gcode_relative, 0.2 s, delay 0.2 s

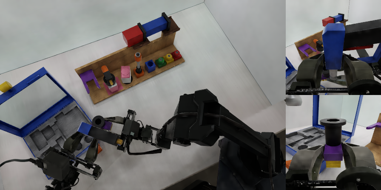R 348 74 87, 71 70 -7, 70 -71 3, 30. L 302 104 242, 61 -75 -26, -78 -63 -1, 32. Camera 153 15 763, 31 -17 -94, -51 -86 -1

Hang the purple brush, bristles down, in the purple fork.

T1 G91 G1 X22.8 Y-7.3 Z-4.0 A0.0 B-0.6 C-7.2 S0.0
T2 G91 G1 X0.0 Y0.0 Z0.0 A0.0 B0.0 C0.0 S0.0
